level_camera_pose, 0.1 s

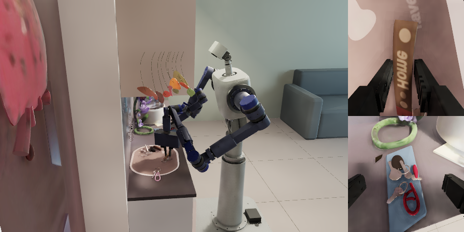R -16 795 2059, -79 60 14, 17 -1 99, 75. L -36 852 1665, 3 100 9, 95 0 -32, 20. Camera 871, 0 34 94, 100 0 0
R496699765421560514517499599075 L491713666503600509595500468020

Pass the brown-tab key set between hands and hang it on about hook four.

R496699765421560514517499599076 L491713666503600509595500468000
